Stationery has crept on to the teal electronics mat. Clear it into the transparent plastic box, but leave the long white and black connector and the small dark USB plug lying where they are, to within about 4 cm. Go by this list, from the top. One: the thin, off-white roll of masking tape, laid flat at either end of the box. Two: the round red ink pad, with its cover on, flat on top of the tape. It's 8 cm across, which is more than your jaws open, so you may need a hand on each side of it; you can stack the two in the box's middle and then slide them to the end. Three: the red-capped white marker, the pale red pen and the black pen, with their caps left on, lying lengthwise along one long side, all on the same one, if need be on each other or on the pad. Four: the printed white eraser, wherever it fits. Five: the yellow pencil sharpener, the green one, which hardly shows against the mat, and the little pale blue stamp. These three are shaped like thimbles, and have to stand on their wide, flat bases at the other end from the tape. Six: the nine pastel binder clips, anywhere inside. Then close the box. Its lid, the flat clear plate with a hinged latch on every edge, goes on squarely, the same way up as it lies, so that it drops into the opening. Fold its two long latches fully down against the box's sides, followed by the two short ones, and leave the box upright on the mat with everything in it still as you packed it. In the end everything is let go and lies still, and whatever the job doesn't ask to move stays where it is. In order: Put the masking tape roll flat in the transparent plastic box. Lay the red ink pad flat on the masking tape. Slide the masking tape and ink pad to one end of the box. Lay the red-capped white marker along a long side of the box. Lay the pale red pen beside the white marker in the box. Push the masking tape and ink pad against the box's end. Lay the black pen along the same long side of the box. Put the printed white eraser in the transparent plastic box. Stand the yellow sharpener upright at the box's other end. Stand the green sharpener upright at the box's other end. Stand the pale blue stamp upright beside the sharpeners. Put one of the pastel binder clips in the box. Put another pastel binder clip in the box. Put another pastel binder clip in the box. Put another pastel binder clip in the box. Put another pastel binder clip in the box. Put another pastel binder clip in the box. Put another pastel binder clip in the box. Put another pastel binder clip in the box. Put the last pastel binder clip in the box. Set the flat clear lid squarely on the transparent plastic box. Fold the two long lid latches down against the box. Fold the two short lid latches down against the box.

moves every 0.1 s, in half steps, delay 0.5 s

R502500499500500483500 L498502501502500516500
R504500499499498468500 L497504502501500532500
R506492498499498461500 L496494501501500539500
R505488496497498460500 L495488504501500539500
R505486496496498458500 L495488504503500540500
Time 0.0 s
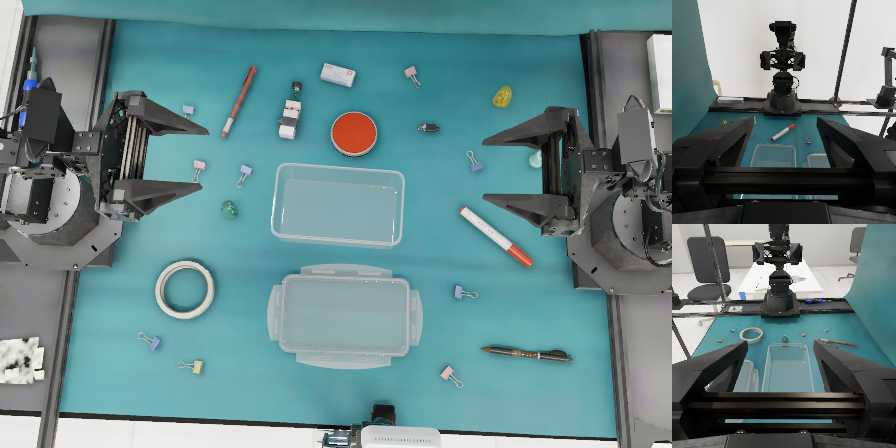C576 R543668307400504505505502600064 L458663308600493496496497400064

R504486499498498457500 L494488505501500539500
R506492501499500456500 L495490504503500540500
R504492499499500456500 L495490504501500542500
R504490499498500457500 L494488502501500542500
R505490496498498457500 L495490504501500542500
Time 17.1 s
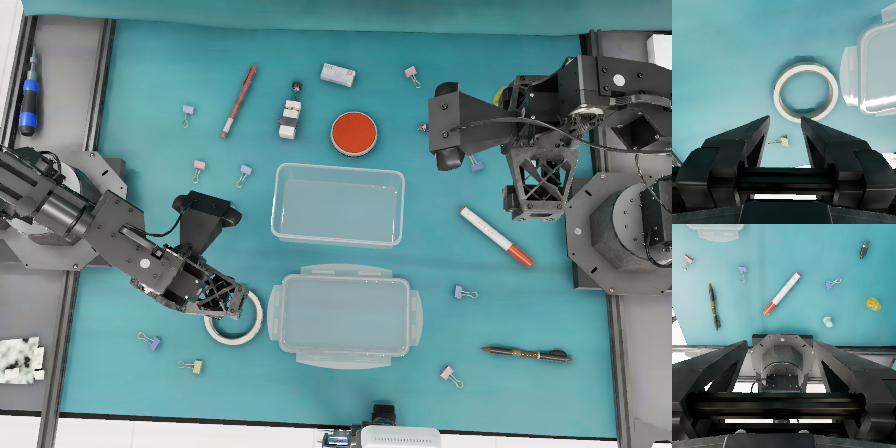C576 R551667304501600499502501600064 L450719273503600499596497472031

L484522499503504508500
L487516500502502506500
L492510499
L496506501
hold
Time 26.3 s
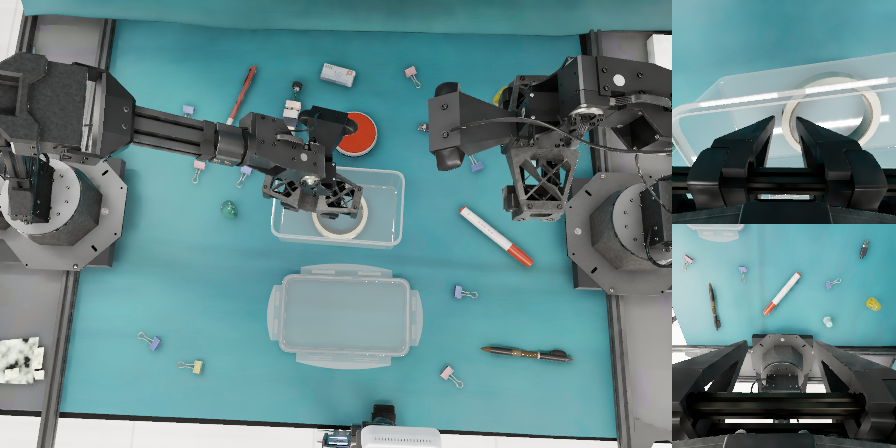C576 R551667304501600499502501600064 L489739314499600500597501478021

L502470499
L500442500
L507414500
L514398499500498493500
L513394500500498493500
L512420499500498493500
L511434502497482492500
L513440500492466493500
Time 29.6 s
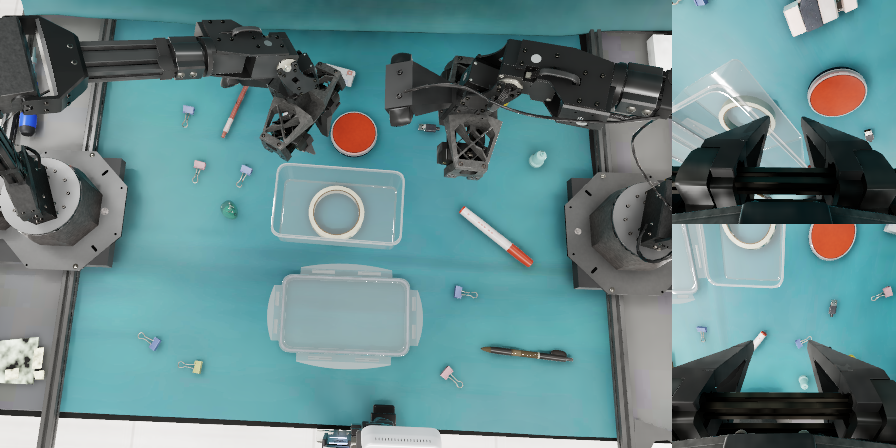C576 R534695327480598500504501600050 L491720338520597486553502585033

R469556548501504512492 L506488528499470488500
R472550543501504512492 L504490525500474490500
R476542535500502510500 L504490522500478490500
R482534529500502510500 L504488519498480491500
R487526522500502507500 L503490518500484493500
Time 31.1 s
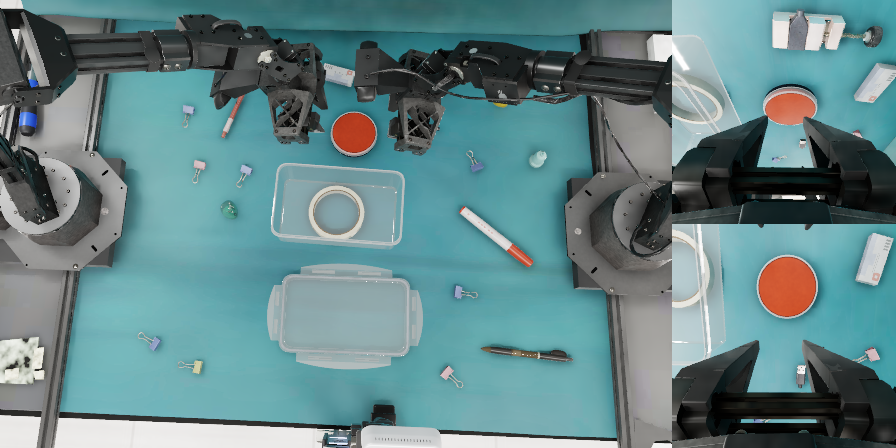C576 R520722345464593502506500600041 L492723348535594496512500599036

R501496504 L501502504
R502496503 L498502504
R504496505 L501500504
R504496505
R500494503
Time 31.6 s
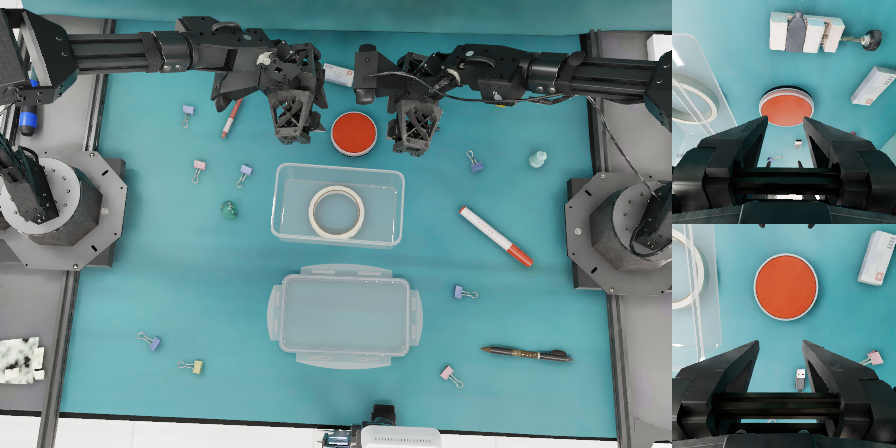C576 R520724346464593502506500600041 L492724349536593497510499600036

R498494501
hold
R497496500
R499496498
hold
hold
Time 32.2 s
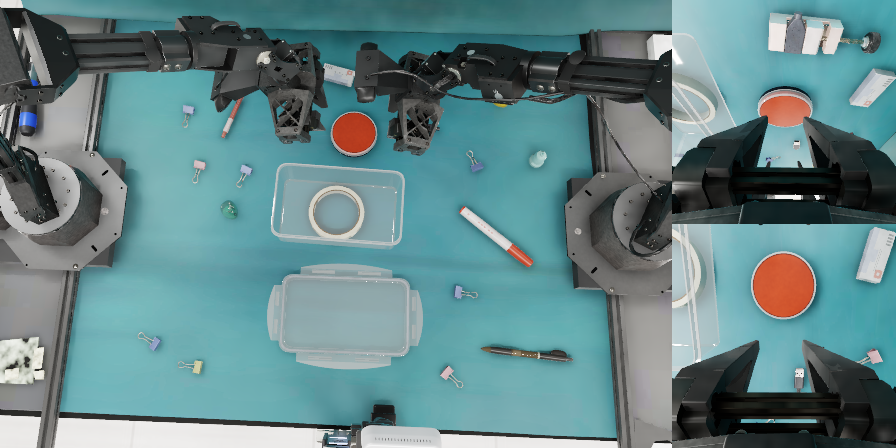C576 R520725346464593502507501600041 L492725349536593497509500600036

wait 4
R500522503 L503520500
R496544505 L506538501
R500568503 L502560499
R502580503 L498572497
R503572500 L495566496
R503560500 L494556495
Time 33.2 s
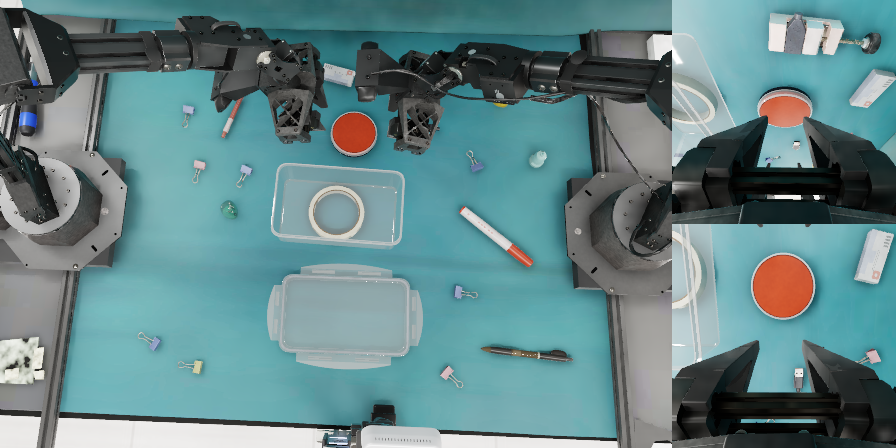C576 R520724346463593503507500600041 L492725350536593497508500600036

R506538501 L494534495
R506522501 L494518495
R506514501 L494508495
R504512499 L494506495
R504512499 L494506495
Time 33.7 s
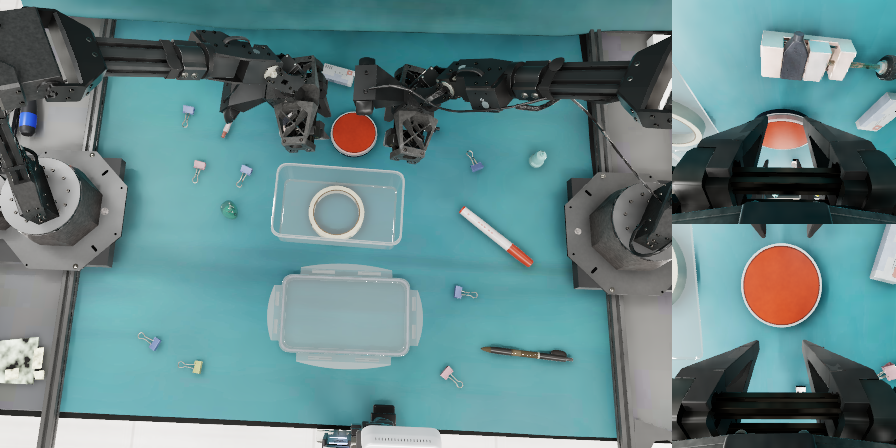C576 R519737347463593503507500600041 L493737350537593497508500600036

R506510501 L494506495
R496508501 L504504495
R484504502 L514502495
R475500504 L524502495
R470496503 L532494496
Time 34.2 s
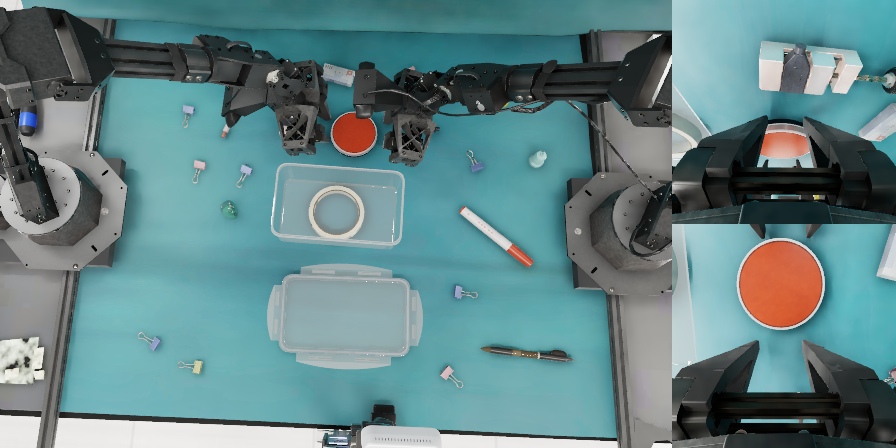C576 R519739347463593503507500600041 L493739350537593497508500600036

R467494500 L533494490
R468494497 L529494486
R476494495 L522494489
R476492495 L522490489
R471490492 L528486487
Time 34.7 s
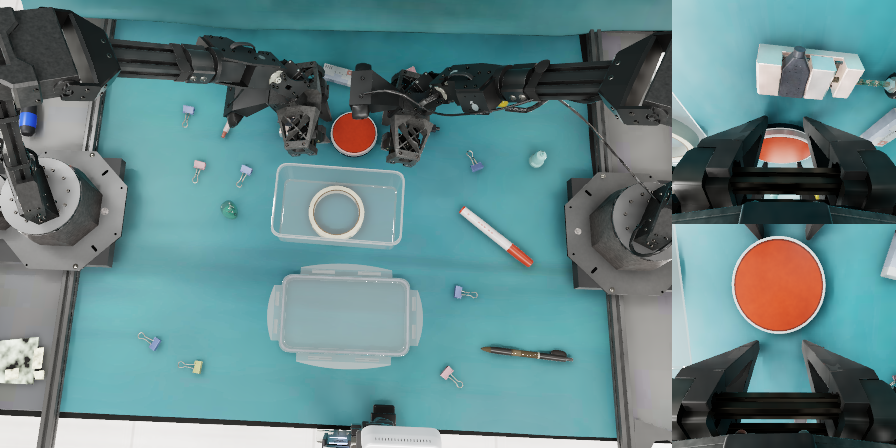C576 R518741348464593502508500600041 L495740350536593497507500600036

R471488492 L530484487
R468484491502500506500 L530480487
R468478491500500507500 L532474486501502494500
R468478491500500507500 L534474485502502493500
R468480491500498507500 L534474485501502492500
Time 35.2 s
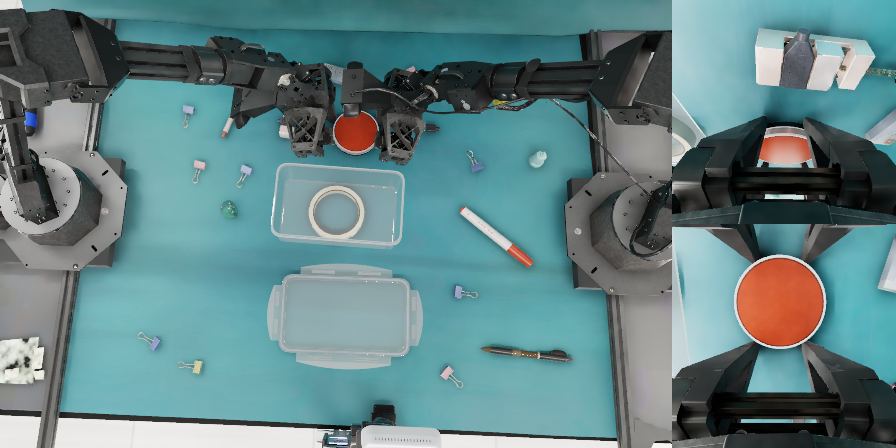C576 R516741348466594502508501600041 L496741350534594497507501600036

R467480492503498508500 L532476486501502492500
R467478492503498508500 L532476486503502490500
R467478492503498508500 L532476486503502490500
R468480494502498509500 L532476486503502490500
R467478492502498509500 L532476486501502492500
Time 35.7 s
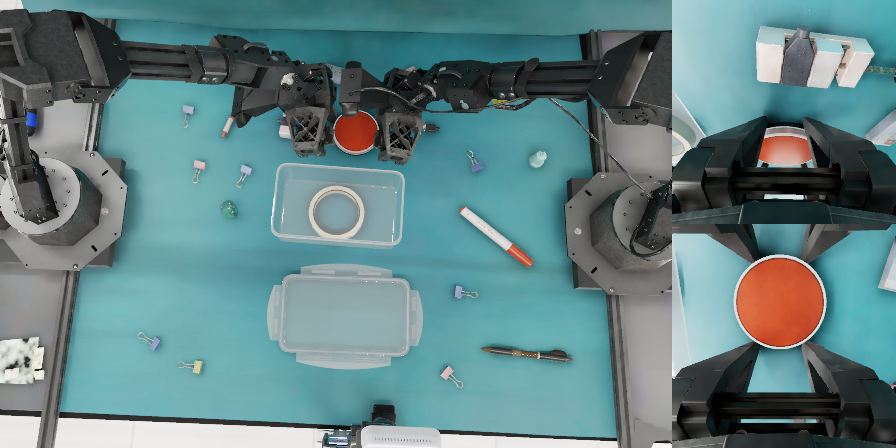C576 R516741348467594501508501600041 L496741350532595497507501600036

R468480491502498509500 L533476488503502490500
R468480491502500509500 L532476486501502492500
R470470493502500509500 L532466486500502490500
R472460493503498508500 L529456488502502489500
R474436492503498508500 L529432486503502490500
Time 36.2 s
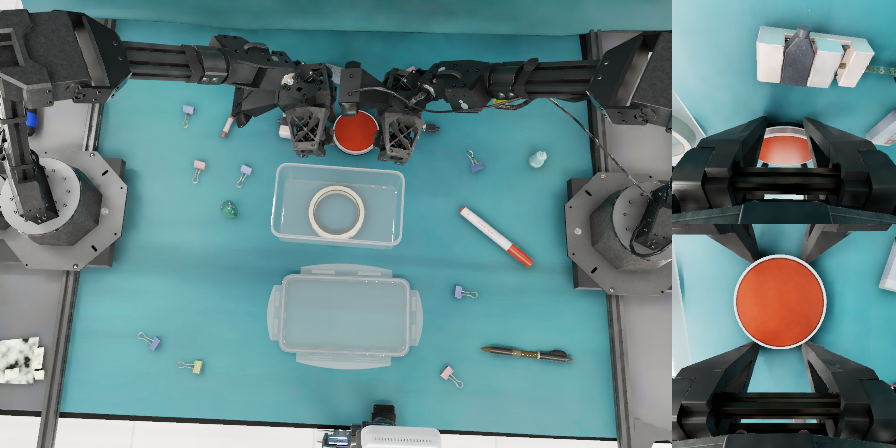C576 R516741348467594501508501600041 L496741350532595497507501600036

R472412493504498509500 L528408487503502490500
R474394492504498509500 L526388488503502490500
R473384490503498510500 L526378488504504489500
R470388480503498510500 L522382476504504489500
R469394468503498510500 L521388464503504488500
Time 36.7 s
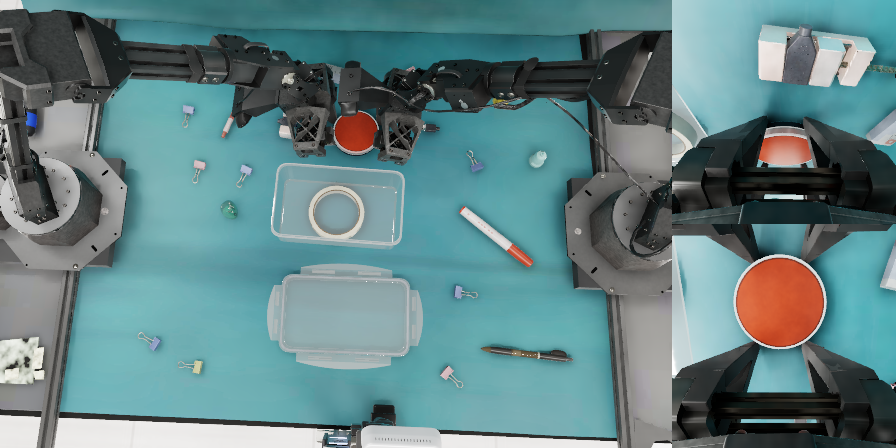C576 R516739348468595501508502600041 L496739349532595496507502600036

R466426441504498509500 L516418438502504489500
R460448420504496509500 L512442416502504489500
R464466432503496510500 L513460428502502489500
R464472425503494510500 L515466419502504489500
R461472417503496510500 L511468414503504488500
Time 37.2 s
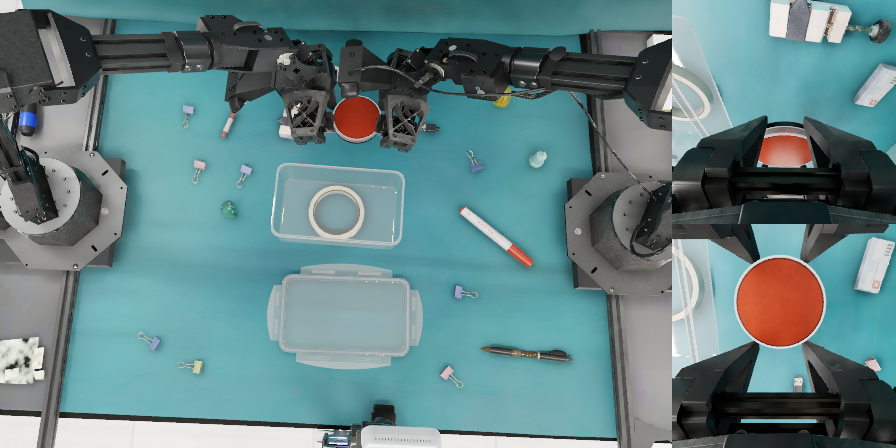C576 R516722346468595501509502600041 L496723348531595496507502600036

R464474432503496510500 L513468428503504488500
R465474429503496510500 L513466428503504488500
R466474431503496510500 L515466429503504488500
R464474432501496512500 L515466429502504486500
R466474438502496513500 L516468438502504486500
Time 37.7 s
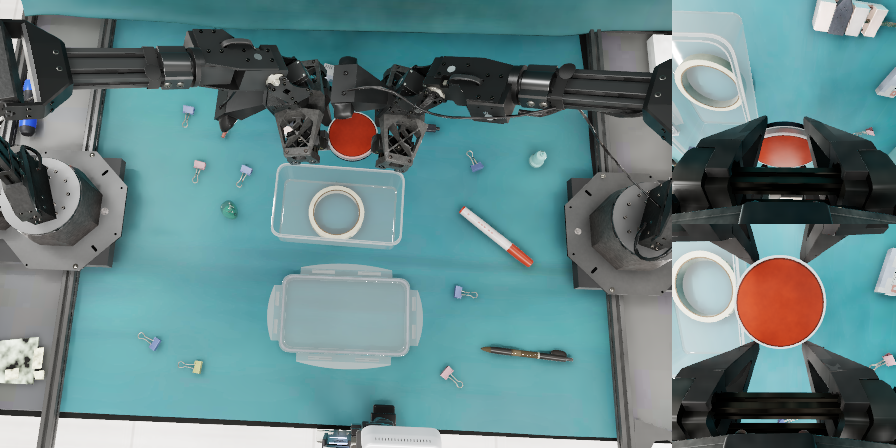C576 R513719334468595502509501600041 L494719336531595497506501600036

R469474448502498513500 L517466450502504486500
R469474456502496513500 L518466454502504486500
R471474462501496512500 L520466460502504486500
R470472467501496512500 L519468466502504486500
R471472474501496512500 L520468473501504484500
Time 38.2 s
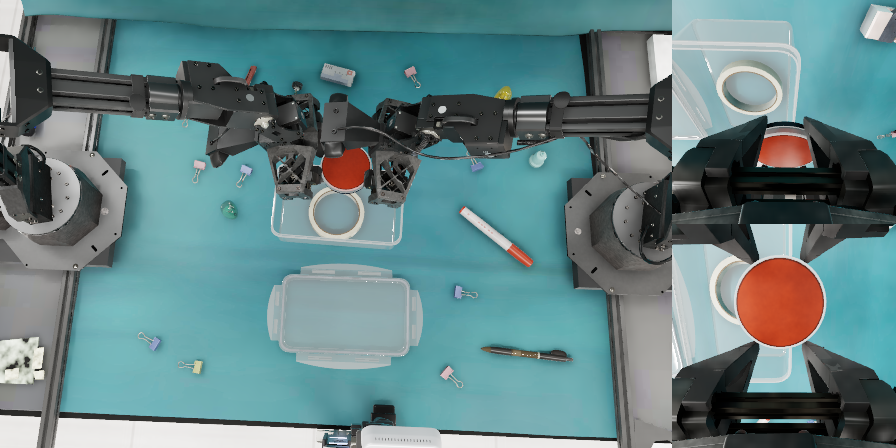C576 R511719322469595502509501600041 L491719324530595497506501600036

R472474476501498512500 L521466474501504484500
R471474474504498512500 L520468473500504487500
R471474472504496512500 L521466472500502487500
R472474476501496512500 L521468474500502487500
R471472482501496512500 L520468480500502487500
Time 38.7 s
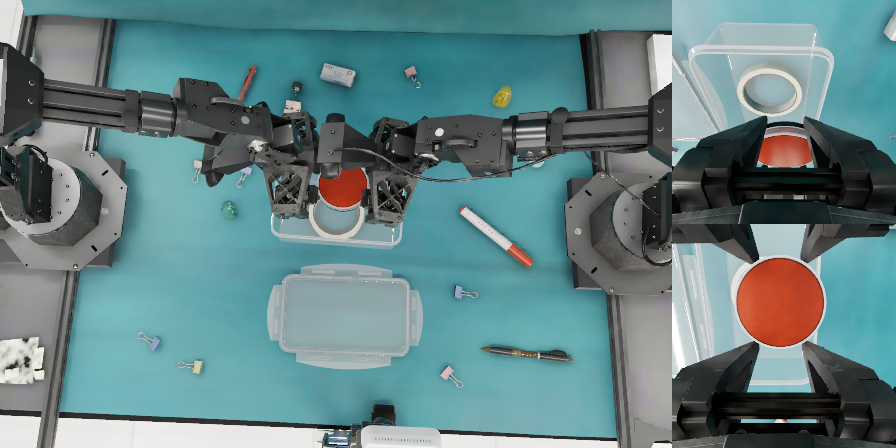C576 R510719316469595502509501600041 L490719318530595498507500600037

R473472488501496512500 L519468486500502487500
R473472488501498512500 L520468487500502487500
R473474490501498512500 L522468489500502487500
R473474490501498512500 L522468489500502487500
R472474489501498512500 L522468489500502487500
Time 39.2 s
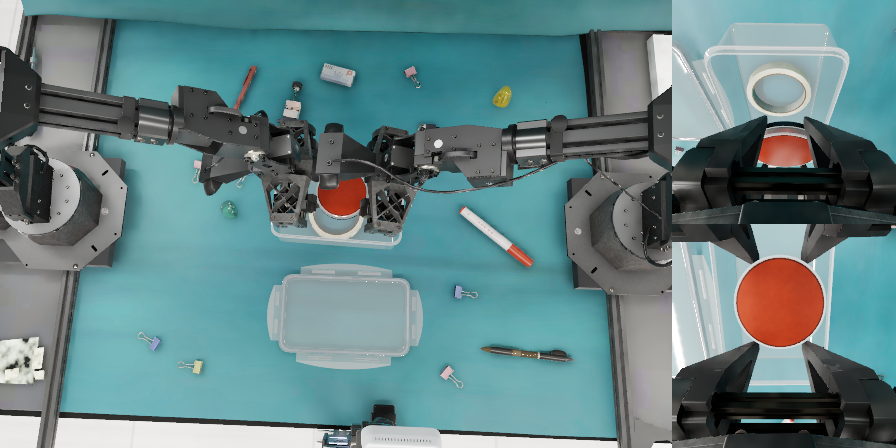C576 R510719313469595502509500600041 L490719315530595498507500600037

R473472490502496513500 L522468489500502487500
R473474490501498512500 L522468489500502487500
R473476488501498512500 L522470486500502487500
R472478486501496512500 L522472483500502487500
R472478483502496513500 L521474482500502487500
R474480482501496512500 L522476479500502487500
R474502485501498512500 L522494483500502487500
R475524486501498512500 L523512488500502487500
R476540491501498512500 L524530489500502487500
R477546490500498510500 L524540489500502487500
R476538491502498509500 L524534489500502487500
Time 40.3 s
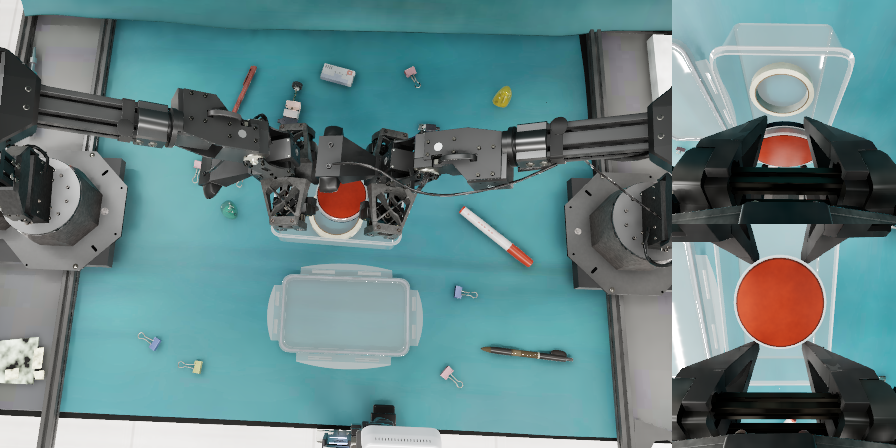C576 R510719312469595502508500600041 L490719314530595498507500600037

R477530490502498509500 L523526488500502490500
R477518490500498510500 L523514488500504490500
R477510490500498510500 L524508489500502490500
R477502492502498509500 L523498490500502490500
R478496491502498509500 L523494490500502490500
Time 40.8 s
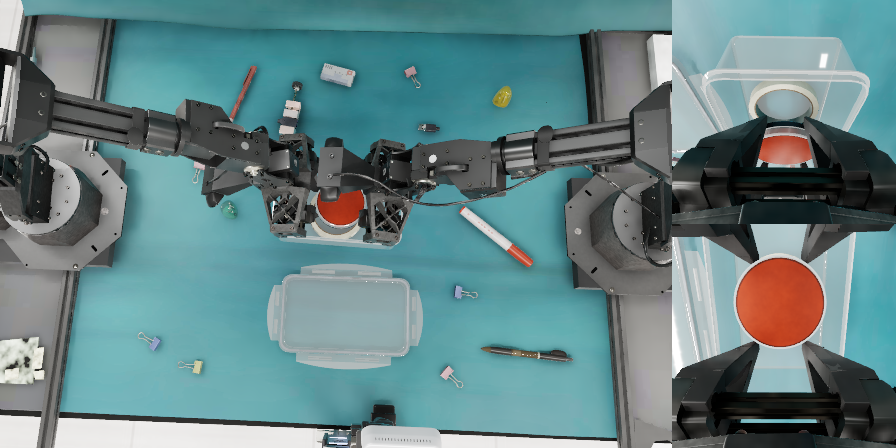C576 R509729311468595502508500600041 L490729313532595498506500600037

R477490492500498510500 L523490490500502490500
R477486492500498510500 L523486490500502490500
R484492495502498509500 L515492494500502490500
R493498498502498509500 L510498497500502490500
R499502498502498509500 L502506499500502493500
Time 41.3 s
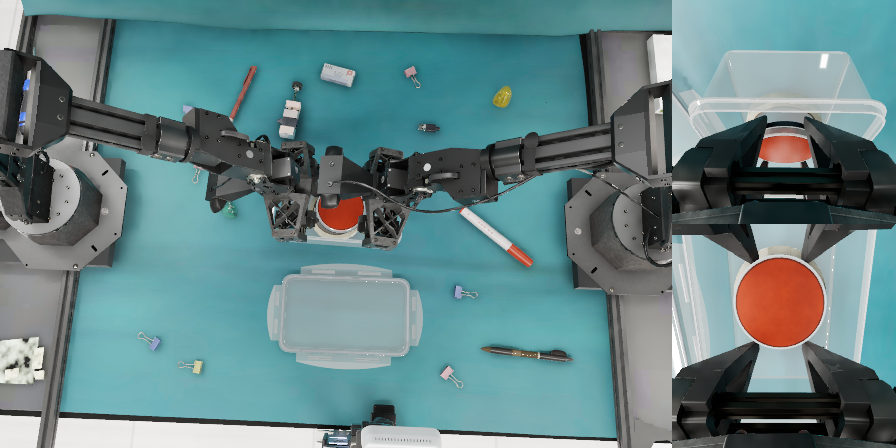C576 R509734311468595502508500600041 L490734313532595498507500600037

R504506502500498507500 L494510502
R504502502 L496508501
R500496503 L497502502
R510466500
R523440500
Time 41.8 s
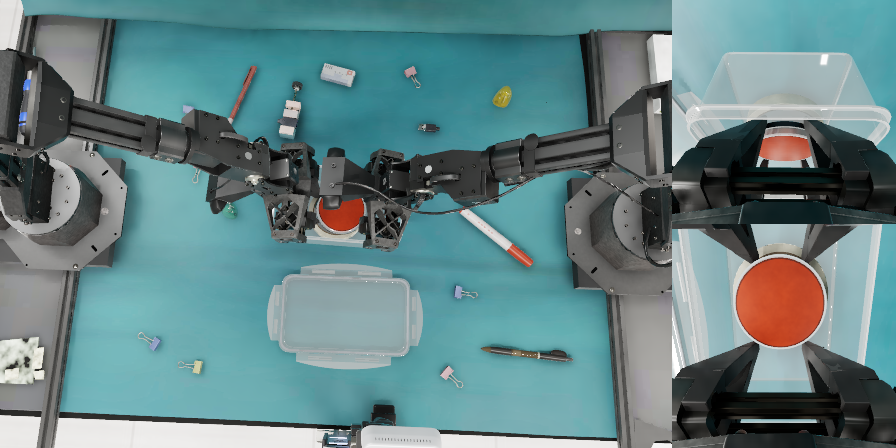C576 R510736311466594502508500600041 L490735313535594498508500600037

R529420498 L496500501502500509491
R532416499501502502500 L490500500502500519491
R533416498 L492498499502500523495
R524442499 L496498498502500516500
R539462496500514497500 L496502495502500516492
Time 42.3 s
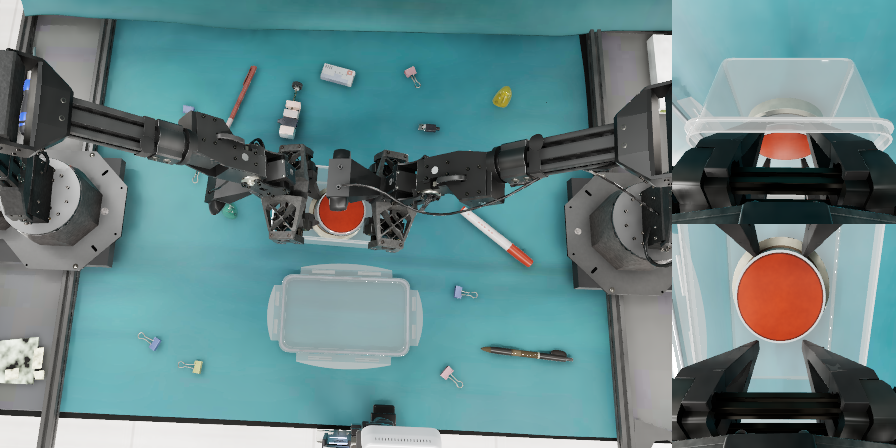C576 R512733311465594502507501600041 L490735313536593497508500600037

R562476493500528493500 L497508492500500517492
R560480490501526494500 L500506493501500514500
R564490485501522494500 L501508492502502509500
R572500486500522493500 L504510489
R581504485500524493500 L508512487
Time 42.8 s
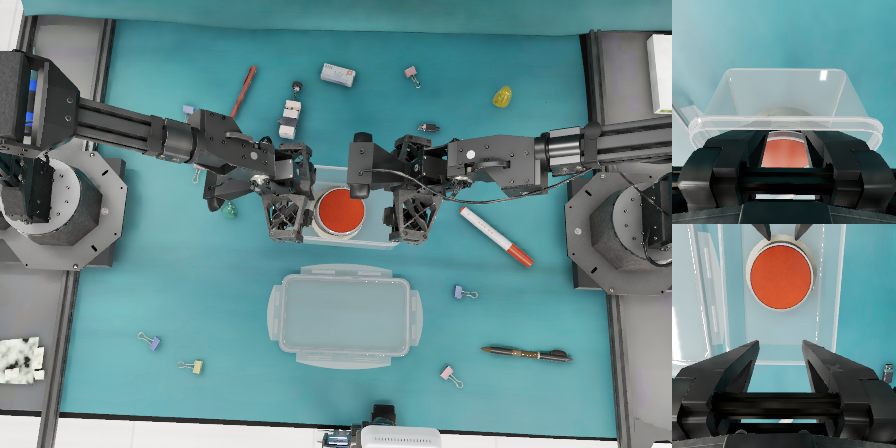C576 R519719311465594503511501599041 L487736313523597499507500600026

R553502488499516496500 L506512488
R556504488501514494500 L510510487
R567506490500520493500 L513510488500502500500
R579506486500524493500 L514512485
R556506488501516494500 L509510486
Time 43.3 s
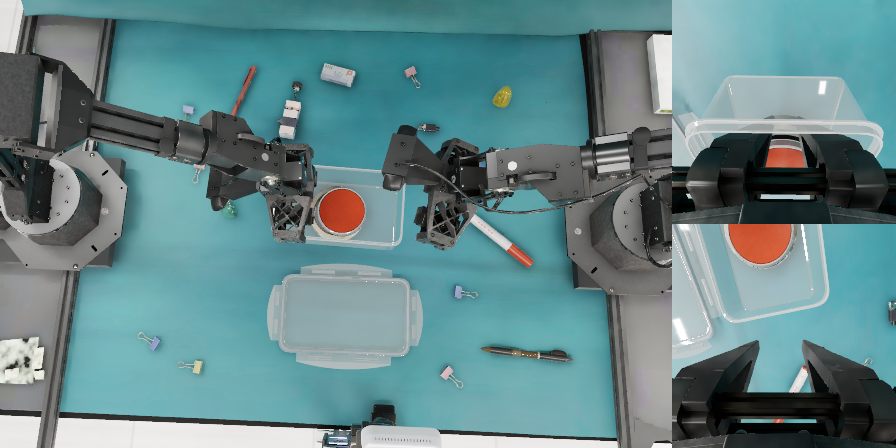C576 R535717309471595509533501594041 L486737314517599499507500600022

R557508490498516494500 L512510486500502500500
R569508489498520494500 L515510486500502497500
R580510487498524491500 L518508484499502496500
R554508489500516493500 L514508485
R542524493500516493495 L516508485499502496500
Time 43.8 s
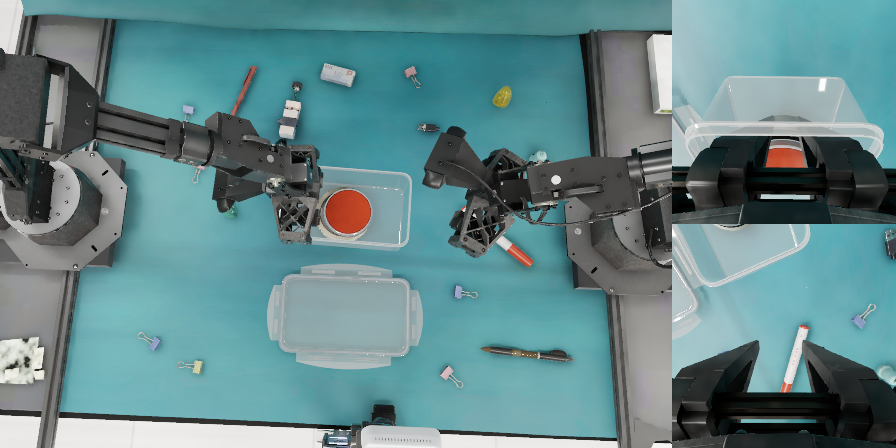C576 R549717306476596512547501588041 L489737313519598499507500600021

R536542495498522491495 L524508485500502493500
R525534496500514493500 L530508483500502493500
R510520497502504496500 L531506482500502493500
R503510500 L531506482500502493500
R503508500 L531506482498502491500
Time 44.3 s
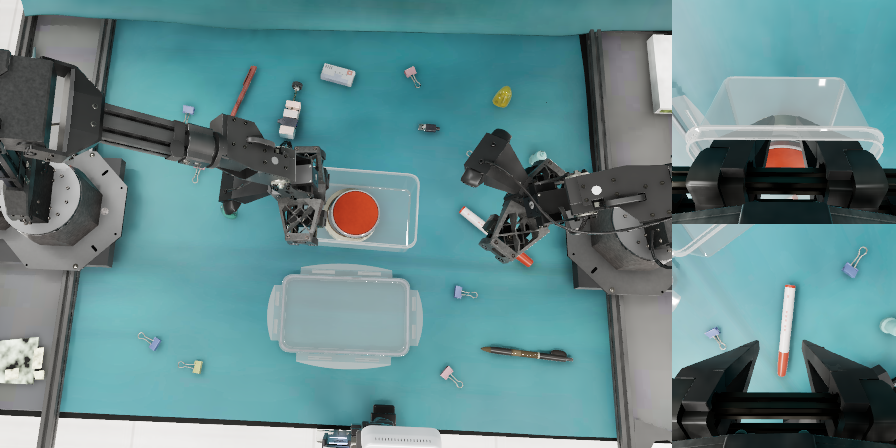C576 R562719304482598512561501579039 L492738313522598499507499600021

R503508500 L528506481498502491500
R503506500 L525504484500502493500
L515504484
L508504484
L500500490
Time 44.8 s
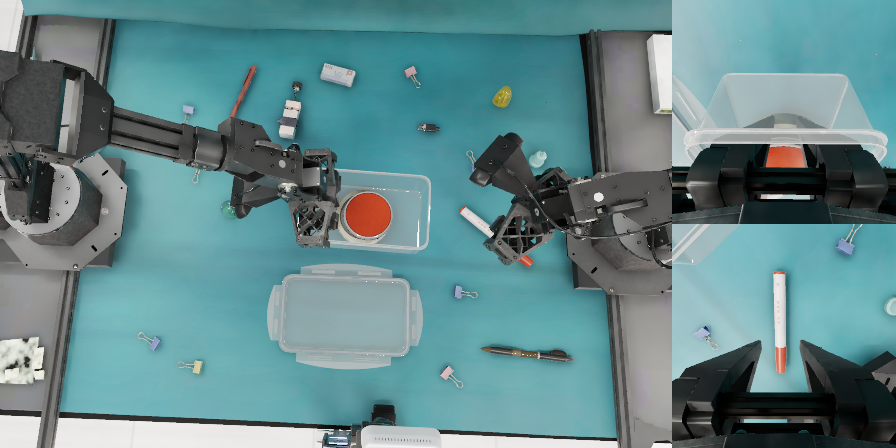C576 R565723304484598513566501575037 L499737311530596499507499600021

L494498495
L495470494
L496442495
L498416494500504500500
L506398495499506496500
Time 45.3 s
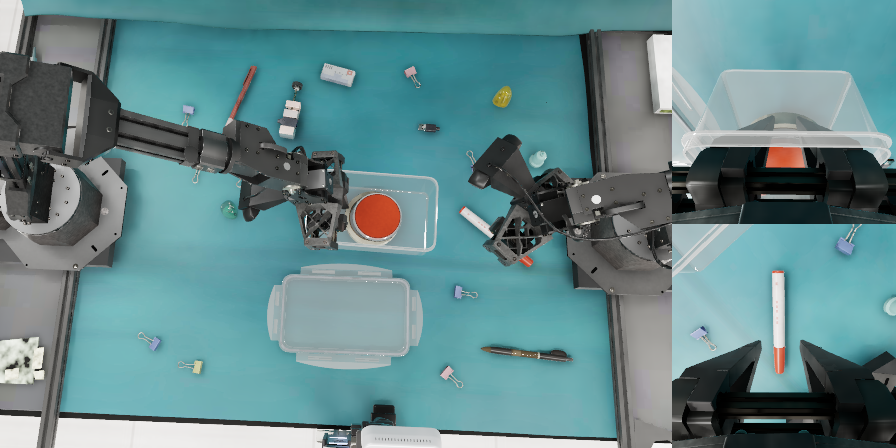C576 R565723304485598514566500575037 L502738311532595499507499600021

L511392494501506494500
L511422494501504494500
L504440505499518496500
L493450510500534497500
L484456529499538496500
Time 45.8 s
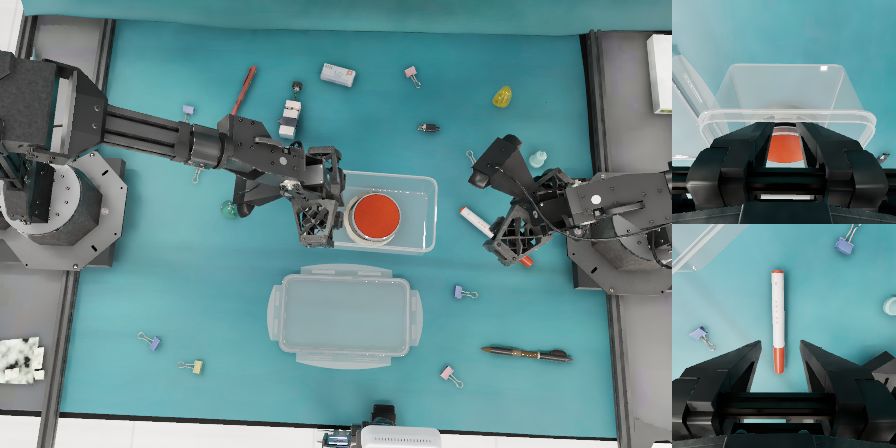C576 R565723304485598514566500575037 L500727310529596498509500600021

L475468541498538497500
L469480546499538498500
L461486544500538500500
L462488543500538500500
L461488541500540500500
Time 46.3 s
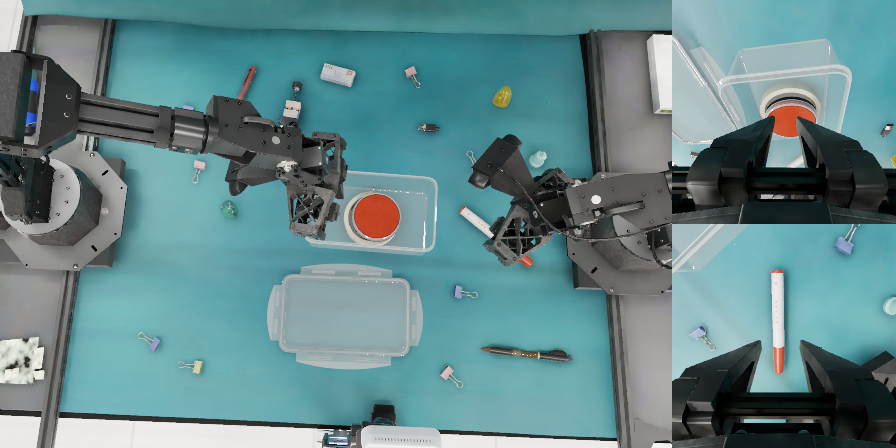C576 R565723304485598514566500575037 L498719312528596493527499596021

L461488544500540500500
L461488544501540502500
L461488544501540502500
L461490544501540502500
L461490544502540499504
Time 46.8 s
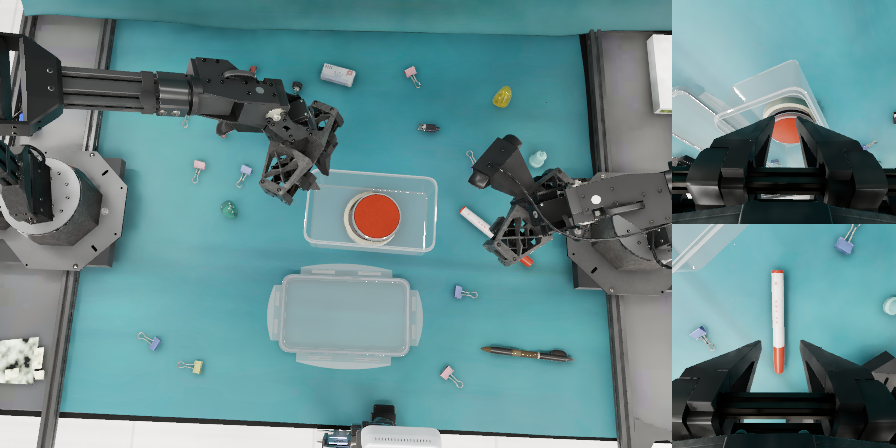C576 R565723304485598514566500575037 L490718322523596484557500582021

L461488544502540499500
L461490544503540500500
L461490544503540500500
L463490548503542500500
L464492549503542500500
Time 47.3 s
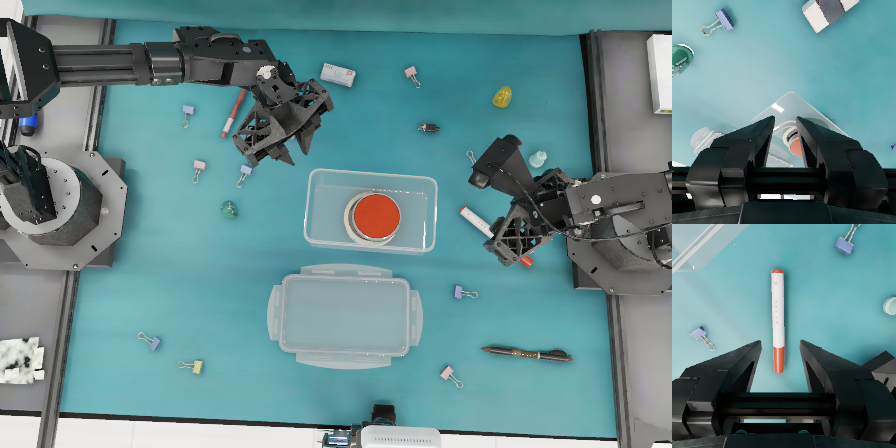C576 R565723304485598514566500575037 L480719333514597478583501556023

L465492551504540499500
L464496549504540499500
L464498549504542499500
L465498551504542499500
L464498552504540502505
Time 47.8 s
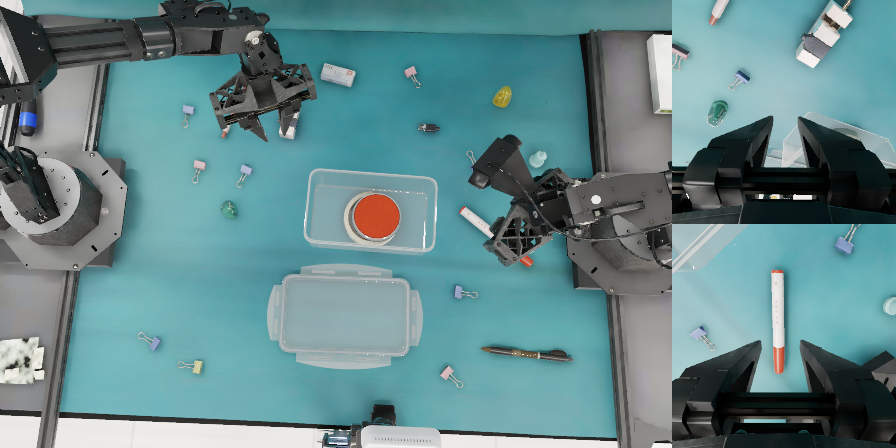C576 R565723304485598514566500575037 L472718341506597475596502528024

L464498552504540502505
L467498550504538499500
L474500542504534499500
L480500537504526499500
L491498524503516500500
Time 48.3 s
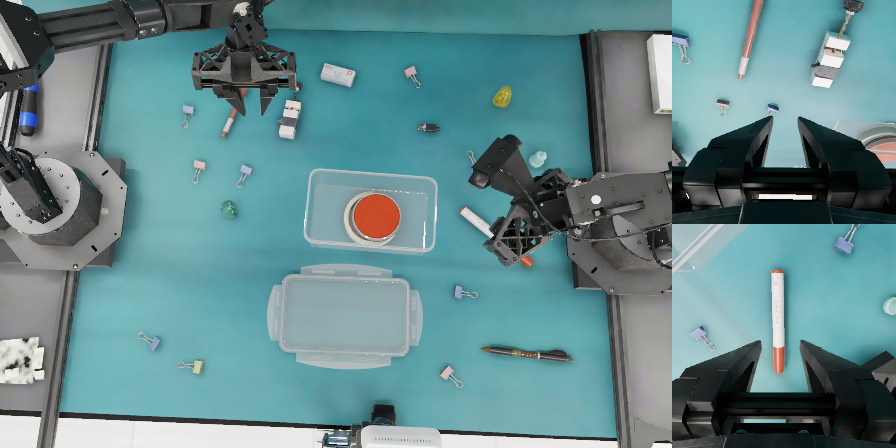C576 R565723304485598514566500575037 L463718351498597476600501495026

L496504518502510499500
L500510513502506499500
L500512513503506498500
L497514510
L494516509501504502500
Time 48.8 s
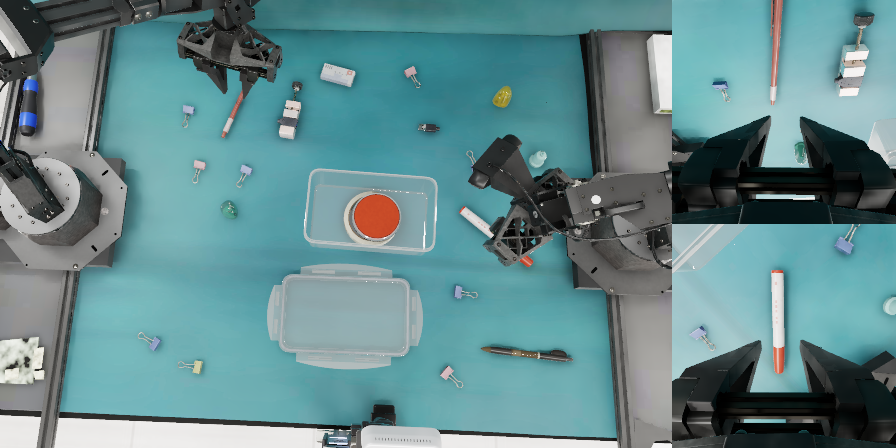C576 R565723304485598514566500575037 L456719359492597478596501471029

L493518508501506502500
L495514506
L496510505
L499504506
L498502504
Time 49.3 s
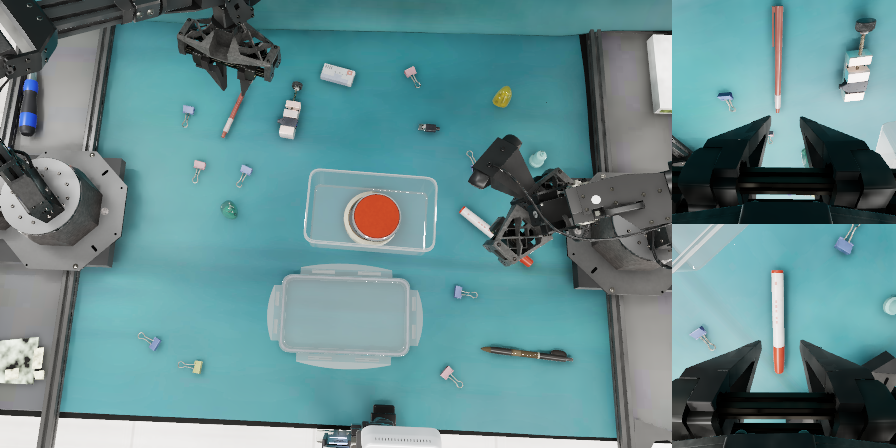C576 R565723304485598514566500575037 L456722361493598479595500467029

hold
hold
R498528497
R496558495500496500500
R499576496
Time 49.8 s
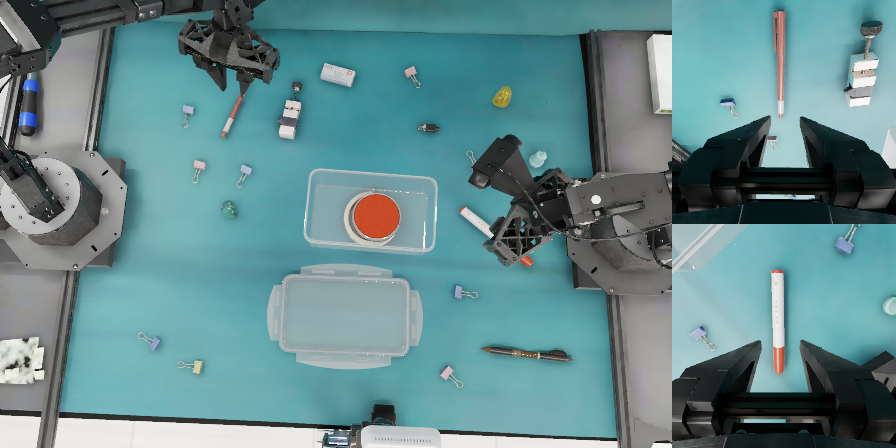C576 R565723304485598514566500575037 L455723361492598480594500465029

R502578499
R504566499
R506554501
R506532501
R506514501
R506506501
R507504502
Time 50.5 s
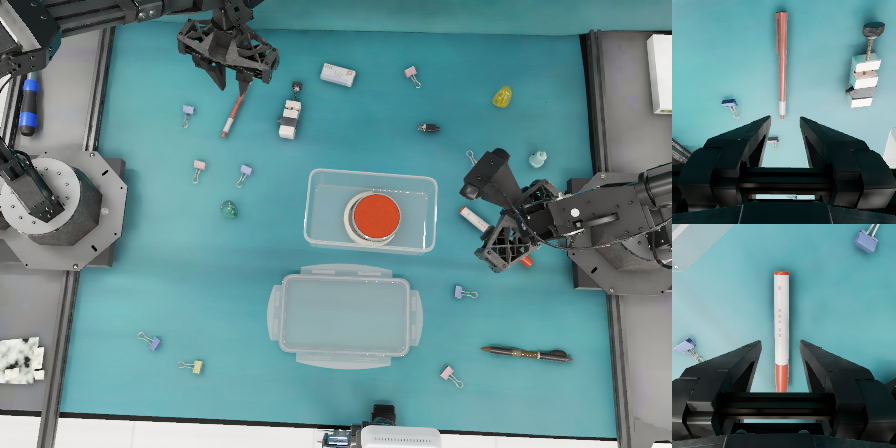C576 R564738303484598513565500576037 L455724361492598480594501465029

R507502502
R507502502
R504502502
R504502502
R503502500499502498464
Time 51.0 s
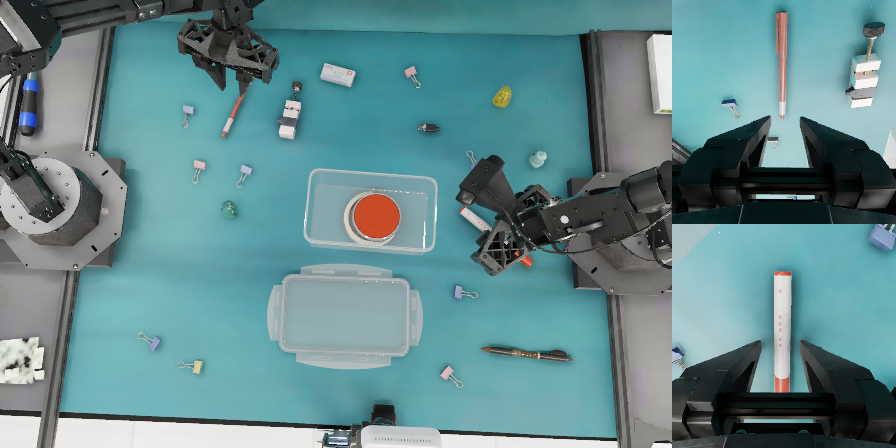C576 R564741303484598513564500576037 L455724361492598480594501465029

R500500500500500500464
R500500500500500500478
R501500502500500500487
R500500500500500500487
R500500500500500500487
R500466500
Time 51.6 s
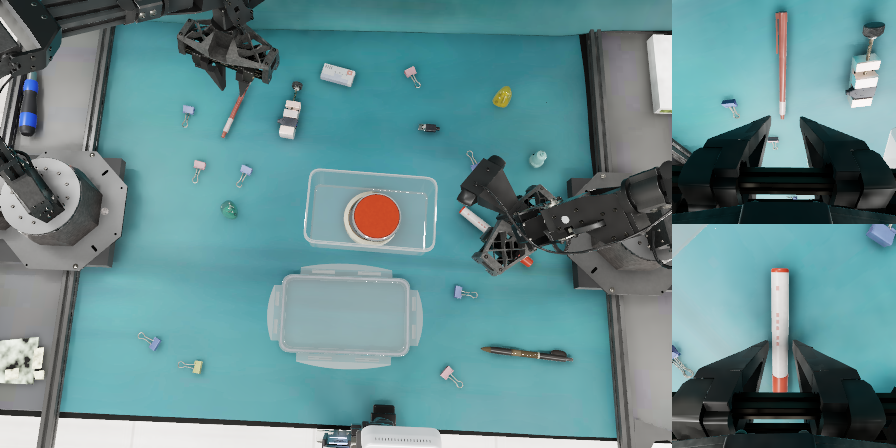C576 R565741303485598513565500576014 L455724362492598480594501465029

R500434500500496497490
R488398501501488494490
R481378502503482490490
R456402508504482492490
R434434512504484492490
R419456515504484495490
R443472510502490496490
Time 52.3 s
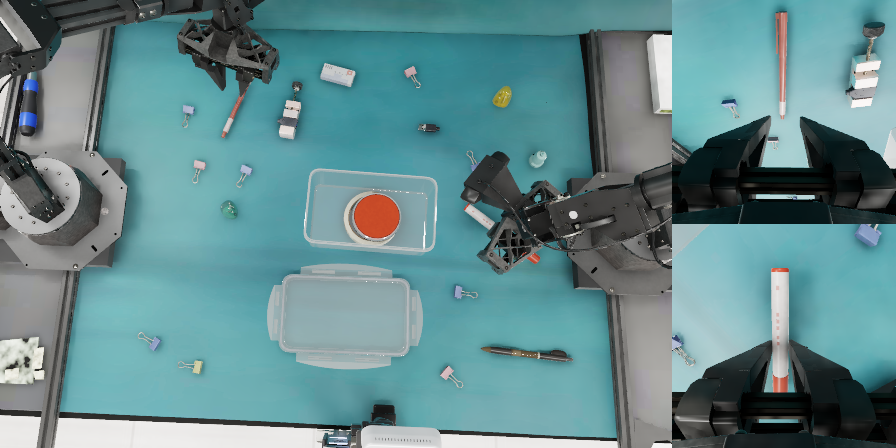C576 R566732303488598514561497579014 L455724361492598480594501465029

R440478513503490498490
R425480513503488498490
R412478519505486496490
R435482516503492498490
R432480516503490500490
